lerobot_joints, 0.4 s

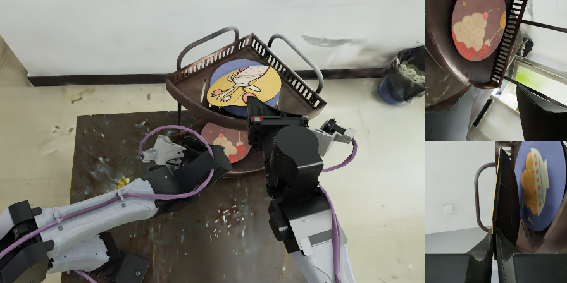R joints 36 73 74 -14 17 90, 354 4 395, 93 30 -20, -17 -13 -98, 3. L joints -40 74 48 -23 -34 -113, 318 56 163, 77 8 -63, 63 -11 77, 50. Camera 8 -2 895, 43 9 -90, 33 -94 6
{"right_j1.pos": 35.6, "right_j2.pos": 72.6, "right_j3.pos": 73.8, "right_j4.pos": -13.6, "right_j5.pos": 17.5, "right_j6.pos": 89.5, "right_grip.pos": 3, "left_j1.pos": -39.8, "left_j2.pos": 73.9, "left_j3.pos": 48.0, "left_j4.pos": -23.3, "left_j5.pos": -34.0, "left_j6.pos": -112.8, "left_grip.pos": 58}

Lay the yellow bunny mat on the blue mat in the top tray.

{"right_j1.pos": 32.3, "right_j2.pos": 83.9, "right_j3.pos": 93.0, "right_j4.pos": -40.2, "right_j5.pos": 16.7, "right_j6.pos": 94.4, "right_grip.pos": 0, "left_j1.pos": -39.8, "left_j2.pos": 73.9, "left_j3.pos": 48.0, "left_j4.pos": -23.3, "left_j5.pos": -34.0, "left_j6.pos": -112.8, "left_grip.pos": 58}
